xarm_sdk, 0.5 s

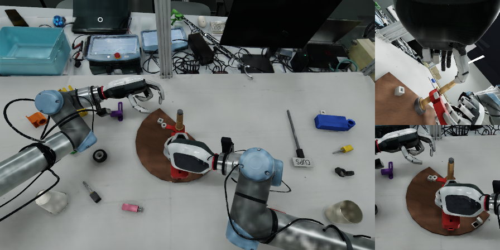R 526 -59 111, 56 1 -83, 2 100 3, 63, tips -29 98 197, -29 175 197, -52 159 185, -19 106 114, -62 116 85. L 655 39 204, -72 -65 24, -69 71 -15, 61, tips -66 -92 182, -64 -172 185, -84 -159 173, -37 -102 119, -79 -117 77. Camera 186 -29 844, 50 -7 -86, -6 -100 5
right.set_servo_cartesian([526.1, -58.6, 110.7, 177.8, 34.3, 177.5])
right.set_gripper_position(512)
right.move_thumb(-28.7, 98.2, 196.9)
right.move_index(-28.5, 175.5, 196.9)
right.move_middle(-51.5, 159.3, 184.9)
right.move_ring(-18.5, 106.1, 113.9)
right.move_little(-62.2, 116.1, 84.7)
left.set_servo_cartesian([655.4, 38.9, 204.3, -32.4, -73.6, 75.3])
left.set_gripper_position(492)
left.move_thumb(-65.6, -92.4, 182.1)
left.move_index(-64.1, -171.5, 185.1)
left.move_middle(-83.7, -159.0, 172.9)
left.move_ring(-36.9, -101.9, 119.0)
left.move_little(-79.5, -117.0, 76.9)

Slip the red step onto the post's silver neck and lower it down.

right.set_servo_cartesian([522.6, -59.2, 104.9, 177.7, 37.5, 177.4])
right.set_gripper_position(138)
right.move_thumb(-28.6, 97.8, 197.1)
right.move_index(-28.6, 175.3, 196.9)
right.move_middle(-51.5, 159.2, 184.9)
right.move_ring(-18.5, 106.1, 113.8)
left.set_servo_cartesian([655.3, 38.8, 204.2, -32.5, -73.5, 75.4])
left.set_gripper_position(484)
left.move_thumb(-65.5, -91.8, 182.3)
left.move_index(-64.1, -171.9, 185.2)
left.move_ring(-36.8, -102.0, 118.9)
